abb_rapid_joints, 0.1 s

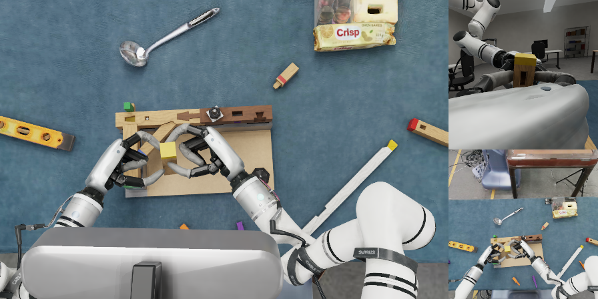R joints 66 -95 -2 -104 -51 78 44, 352 60 253, -12 98 16, 99 14 -9, 28, tips 4 98 118, -9 123 147, -17 78 93, -35 75 87, -51 83 81. L joints -46 -75 3 -124 51 74 -22, 345 84 226, 12 -99 -10, 98 14 -17, 38, tips -1 87 124, 19 121 151, 18 81 75, 34 84 74, 51 87 68. Camera 226 -42 1136, 15 0 -99, 0 -100 0
T_ROB_R: MoveAbsJ [65.8,-95.5,-2.1,-103.8,-51.1,78.1,44.4], vmax, fine, tool0;
T_ROB_R: g_MoveTo 28.2;
T_ROB_R: Set_thumb [3.9,97.8,118.0];
T_ROB_R: Set_index [-9.4,123.5,146.8];
T_ROB_R: Set_middle [-17.3,78.4,92.9];
T_ROB_R: Set_ring [-34.6,74.8,87.4];
T_ROB_R: Set_little [-51.3,83.2,81.4];
T_ROB_L: MoveAbsJ [-45.8,-75.0,3.2,-124.2,51.0,74.2,-21.7], vmax, fine, tool0;
T_ROB_L: g_MoveTo 37.9;
T_ROB_L: Set_thumb [-0.8,87.5,123.6];
T_ROB_L: Set_index [19.1,121.5,151.0];
T_ROB_L: Set_middle [18.2,80.5,75.1];
T_ROB_L: Set_ring [33.8,83.6,73.5];
T_ROB_L: Set_little [50.9,86.5,68.4];

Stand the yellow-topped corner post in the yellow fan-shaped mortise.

T_ROB_R: g_MoveTo 0.0;
T_ROB_R: Set_thumb [3.4,97.4,118.6];
T_ROB_R: Set_index [-9.4,123.0,146.7];
T_ROB_R: Set_middle [-17.4,78.4,93.1];
T_ROB_R: Set_ring [-34.5,74.8,87.3];
T_ROB_R: Set_little [-51.3,83.2,81.3];
T_ROB_L: MoveAbsJ [-46.5,-76.4,2.4,-124.1,49.6,74.7,-20.7], vmax, fine, tool0;
T_ROB_L: g_MoveTo 42.7;
T_ROB_L: Set_thumb [-0.8,87.7,123.3];
T_ROB_L: Set_index [19.1,121.1,150.9];
T_ROB_L: Set_middle [18.3,80.4,75.2];
T_ROB_L: Set_ring [33.8,83.6,73.4];
T_ROB_L: Set_little [50.8,86.6,68.2];
